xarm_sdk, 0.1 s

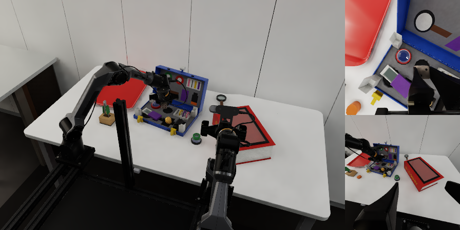R 110 -278 289, 87 14 -48, 15 -99 -2, 100. L 451 69 69, 46 17 -87, 35 -94 1, 29. Camera -697 -347 991, 74 24 -63, 31 -95 1
right.set_servo_cartesian([109.7, -277.8, 289.0, -178.1, -61.2, 7.1])
right.set_gripper_position(850)
left.set_servo_cartesian([451.1, 69.4, 68.7, 179.6, -29.0, 20.8])
left.set_gripper_position(250)

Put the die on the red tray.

right.set_servo_cartesian([109.8, -277.9, 289.0, -178.2, -61.2, 7.1])
left.set_servo_cartesian([436.7, 139.4, 97.3, 179.6, -29.9, 30.6])
left.set_gripper_position(150)
